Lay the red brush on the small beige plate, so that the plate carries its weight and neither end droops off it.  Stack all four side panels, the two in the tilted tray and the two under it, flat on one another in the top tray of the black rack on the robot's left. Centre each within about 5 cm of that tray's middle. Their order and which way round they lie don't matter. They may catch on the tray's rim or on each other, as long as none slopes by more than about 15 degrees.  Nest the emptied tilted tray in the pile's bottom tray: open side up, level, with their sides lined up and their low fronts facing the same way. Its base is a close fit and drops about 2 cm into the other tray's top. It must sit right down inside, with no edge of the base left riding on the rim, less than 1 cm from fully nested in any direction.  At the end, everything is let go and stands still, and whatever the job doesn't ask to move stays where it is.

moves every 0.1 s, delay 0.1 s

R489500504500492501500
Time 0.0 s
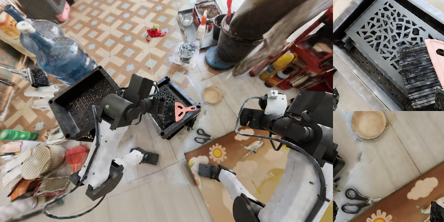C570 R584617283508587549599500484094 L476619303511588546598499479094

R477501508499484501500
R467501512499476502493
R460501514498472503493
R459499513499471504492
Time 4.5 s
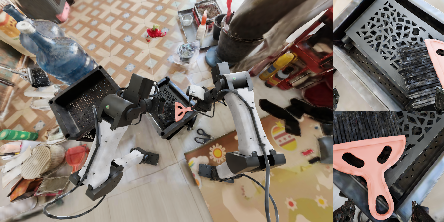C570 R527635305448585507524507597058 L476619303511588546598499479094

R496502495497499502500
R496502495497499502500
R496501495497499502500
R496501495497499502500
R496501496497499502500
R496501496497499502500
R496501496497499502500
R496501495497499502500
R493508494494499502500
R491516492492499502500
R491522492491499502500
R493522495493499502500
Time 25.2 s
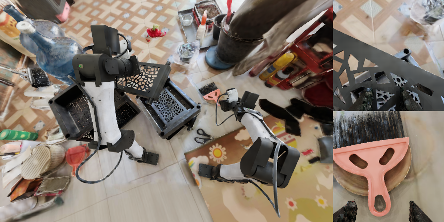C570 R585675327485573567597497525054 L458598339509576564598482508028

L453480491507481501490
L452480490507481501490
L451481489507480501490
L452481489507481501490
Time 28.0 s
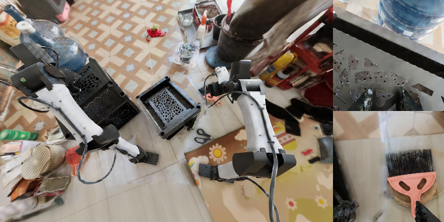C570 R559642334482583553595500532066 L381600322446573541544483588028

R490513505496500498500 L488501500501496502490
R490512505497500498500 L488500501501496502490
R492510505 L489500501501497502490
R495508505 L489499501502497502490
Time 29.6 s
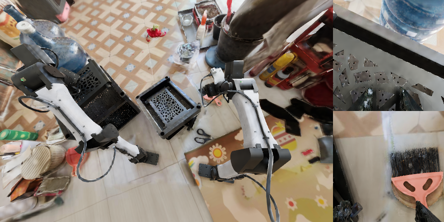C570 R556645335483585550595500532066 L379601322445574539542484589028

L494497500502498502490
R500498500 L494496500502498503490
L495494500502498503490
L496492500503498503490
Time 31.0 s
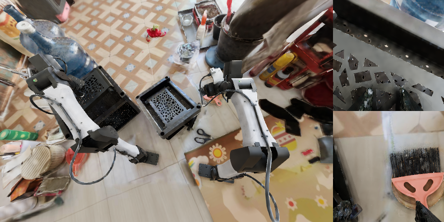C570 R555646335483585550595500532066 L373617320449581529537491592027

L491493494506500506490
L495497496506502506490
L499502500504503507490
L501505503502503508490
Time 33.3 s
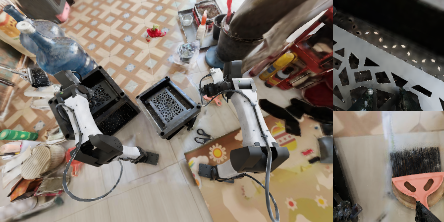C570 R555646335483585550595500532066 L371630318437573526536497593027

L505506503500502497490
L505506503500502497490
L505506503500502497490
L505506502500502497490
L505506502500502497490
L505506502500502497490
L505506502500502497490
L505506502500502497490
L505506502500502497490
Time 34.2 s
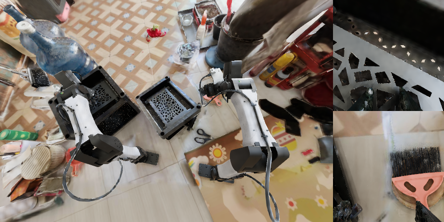C570 R555646335483585550595500532066 L371631318437573526536497593027

L504506502499502497490
L504506501499502497490
L504506501499502497490
L504506501499502497490
L504506501499502497514
L504506501499502497513
L504506501499501497512
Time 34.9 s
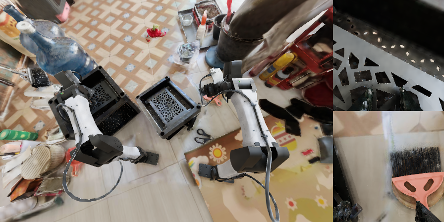C570 R555646335483585550595500532066 L371630319438573528537496593033

L502506496497500498500
L502506495497499498500
L502506495497499498500
L502482495496499498500
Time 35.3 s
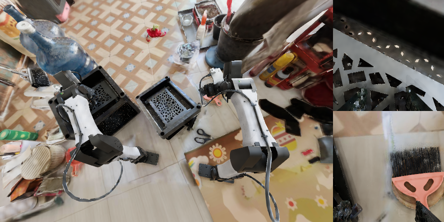C570 R555646335483585550595500532066 L371630320439573530538494592039

L502458495496499499500
L501435495497499500500
L499419491498497503500
L518430491497502504500
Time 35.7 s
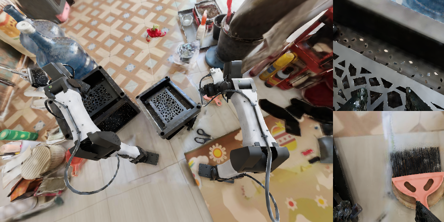C570 R555646335483585550595500532066 L372619323443575534541491591039

L537450491495507503500
L549481492491511500500
L546492495491511501500
L540496496493511502500
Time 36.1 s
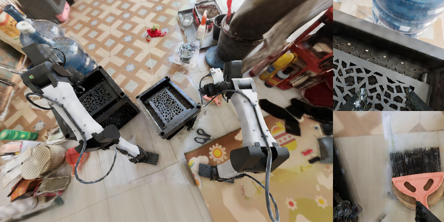C570 R555646335483585550595500532066 L386605327451577541553489584039

L526491493496506504500
L526484492499507506500
L529476492502508507500
L536475494503510508500
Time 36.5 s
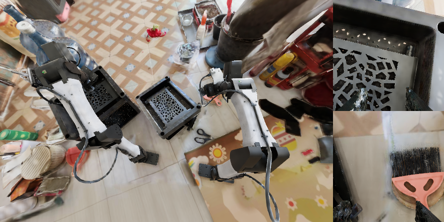C570 R555646335483585550595500532066 L395610330459581542562491578039

L526474494504508508500
L525477494504508508500
L525479497505508508500
L531480499505510508500
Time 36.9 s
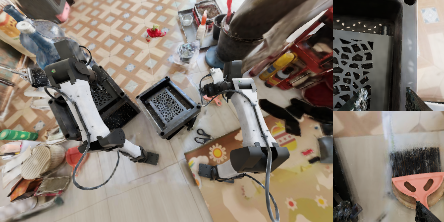C570 R555646335483585550595500532066 L408610331467583546572490569039

L522476501507508508500
L521475502509509508500
L522478501510509508500
L528480502510512507500
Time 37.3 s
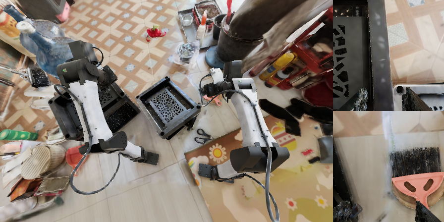C570 R555646335483585550595500532066 L420612333476584548580490559039

L534479504511514507500
L532480505512514506500
L529483504512513506500
L528485503512514506500
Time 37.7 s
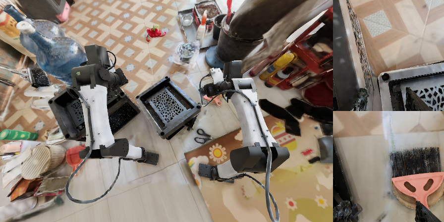C570 R555646335483585550595500532066 L435616333487585551589488543039

L529486504512515505500
L527485504513514505500
L528486504513514505500
L528488503513515504500
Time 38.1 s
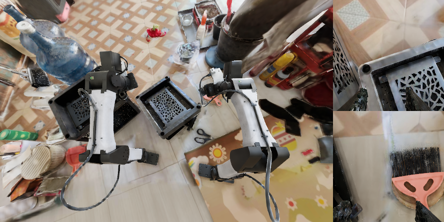C570 R555646335483585550595500532066 L449622331500586552596485524039

L526488504513514504500
L526489504513515503500
L528490505513515503500
L528490505514515503500
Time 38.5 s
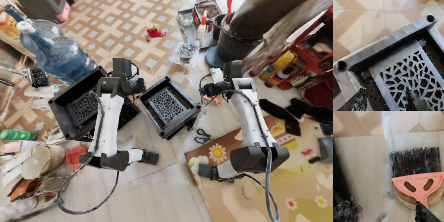C570 R555646335483585550595500532066 L459628330511586550598483509039

L529490505514515502500
L530490505514515502500
L528489507514515501500
L530490507514515501500
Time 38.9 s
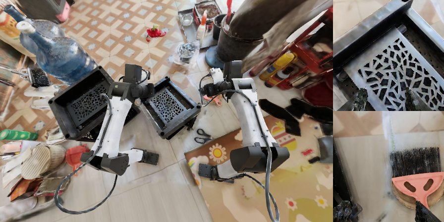C570 R555646335483585550595500532066 L471635328522585547597480490039

L530492507514516500500
L530491508514515500500
L530494508514515500500
L530497509514514500500
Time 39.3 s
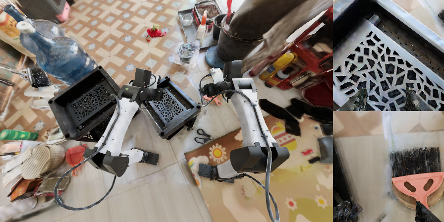C570 R555646335483585550595500532066 L484641325535584542593476471039

L529501510513513500500
L522507511512510500500
L515510514512507501500
L510512515512504501500
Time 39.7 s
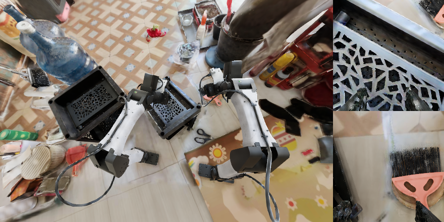C570 R555646335483585550595500532066 L492648323542583537587474459039

L507503518512502502500
L504500519512500502500
L502498520512499502500
L500500518511498502500
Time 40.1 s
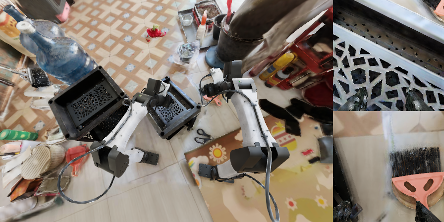C570 R555646335483585550595500532066 L494654322544582536585473455039

L500499517511498502500
L500496518511498502500
L500494518511498502500
L500493518511498502500
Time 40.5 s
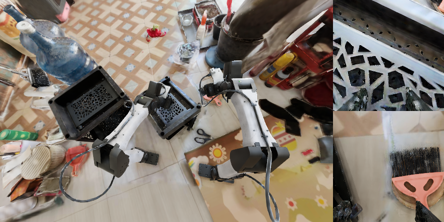C570 R555646335483585550595500532066 L494659322545582537585473455039

L500495517510498503500
L499494516510498503500
L499492517510497503500
L498490518510497503500
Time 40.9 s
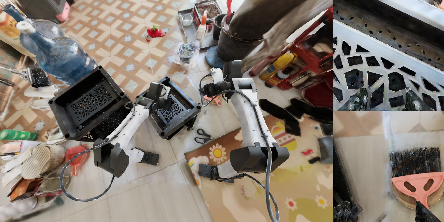C570 R555646335483585550595500532066 L495661322545581537585473454039

L498488518509497503500
L497488518509497503500
L497488517509497503500
L497487517509497503500
L497488517509497503500
L497488517509497503500
L497488517509497503500
L497488517509497503500
L497488517509497503500
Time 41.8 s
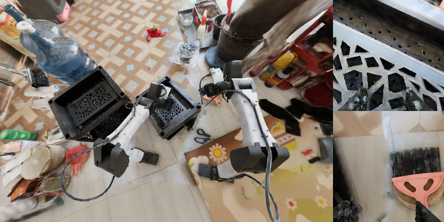C570 R555646335483585550595500532066 L495661322546581537585474454039

L496489516508497503500
L496490514507497503500
L497491511505498503500
L498491509505498502500
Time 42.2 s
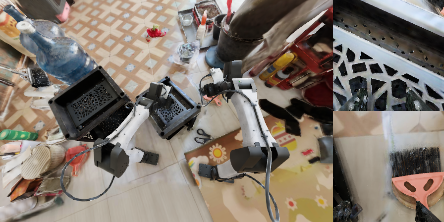C570 R555646335483585550595500532066 L495660324544580541586476454039

L498491508504499502500
L498491508504499502500
L498491508504499502500
L498491508504498502500
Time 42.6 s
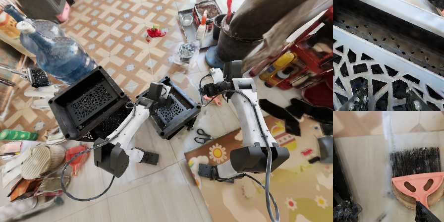C570 R555646335483585550595500532066 L495660324544580541586477454039

L498492508504498501500
L498491508504498501500
L498491508503498501500
L498492507503498501500
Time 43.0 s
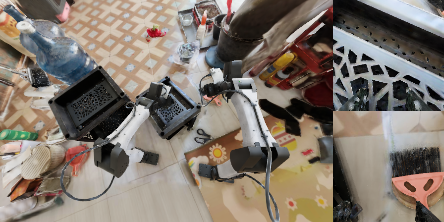C570 R555646335483585550595500532066 L495660324544580542586477454039

L498492507503498501500
L498492507503498501500
L498492507503498501500
L498492507503498501500
L499492507503499501500
L499493505
L499496503
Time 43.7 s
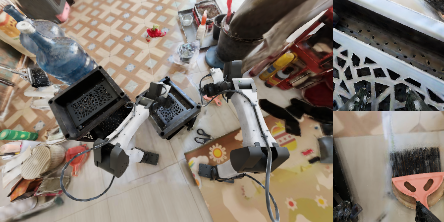C570 R555646335483585550595500532066 L495659325543579544586478454039

L499499501
L499499501
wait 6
L501504501501500500500
L501510502502500500500
L502515502
L502521499501500500500
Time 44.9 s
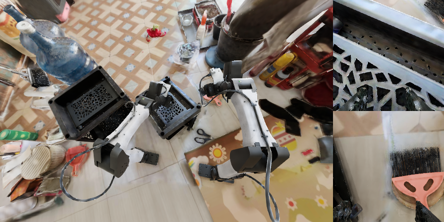C570 R555646335483585550595500532066 L495658327543578546586480454039

L501526496
L501526495
L501522495
L501521495
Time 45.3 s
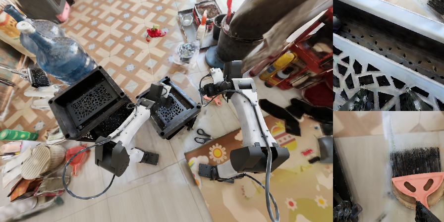C570 R555646335483585550595500532066 L495662327543577547586481454039

L501519495
L501517495
L500515494
L499509494
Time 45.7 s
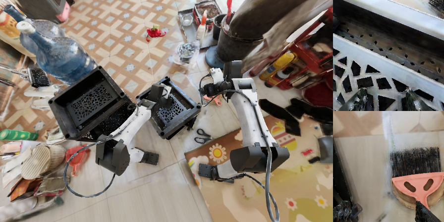C570 R555646335483585550595500532066 L495664328543577548586481453039

L498505493
L498505493
L498505493
L498505493
L498506493
L498505493
L498505493
L498505493
L498505493
L498506493
L498505493
L498505494
L498505494
L499505494
L499505494
L498505494
L498505494
L499505494
L499505494
L498505494
L498502492496500500500
L497499489495500500500
L498502490495500500500
L498507489495500500500
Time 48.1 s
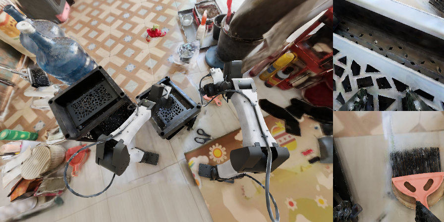C570 R555646335483585550595500532066 L495664328543577547586481453039

L499510489495500500500
L499513489495500500500
L499514489495500500500
L499514489495500500500
L499514489495500500500
L499509491496500500500
L499504493496500500500
L499504493496500500500
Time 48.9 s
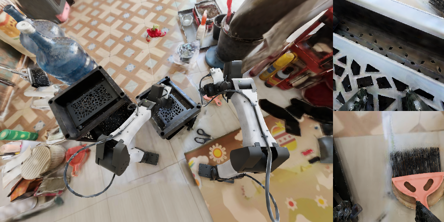C570 R555646335483585550595500532066 L495664328543577548586481453039

L499504493496500500500
L499504493496500500500
L499504493496500500500
L499504493496500500500
L499504493496500500500
L499504493496500500500
L499503493497500500500
L499503494497500500500
L499503494497500500500
L499503494497500500500
L499503494497500500500
L499503494497500500500
L499503494
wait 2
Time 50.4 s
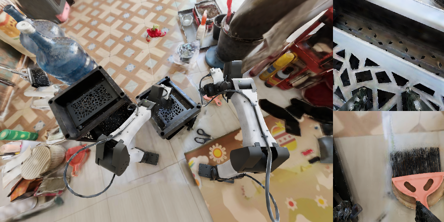C570 R555646335483585550595500532066 L495665326542578546586480454039

L501499499500500499461
L501499499500500499461
L499501500500500500474
L500501500500500500474
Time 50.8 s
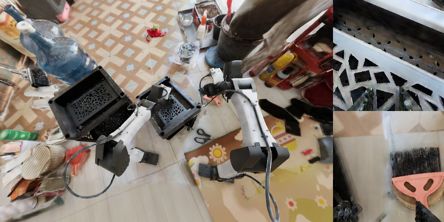C570 R555646335483585550595500532066 L495664326543578545586479454027

L500501501500500500474
L498486503
L497472505
L496462506
L497452509
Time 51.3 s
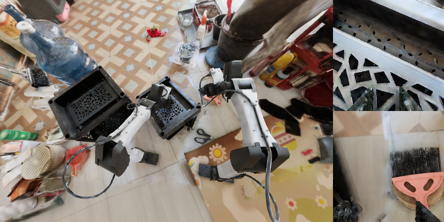C570 R555646335483585550595500532066 L495663325542580542586479454027

L497443514505500498490
L497443516506500498490
L496442517507500498490
L495444516507500499490
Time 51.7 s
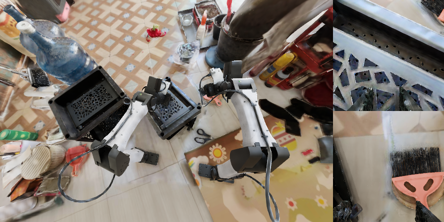C570 R555646335483585550595500532066 L494650325542582540587478456027

L496448516507501499490
L497449516506501500490
L498451515505501500490
L498451515504501501490
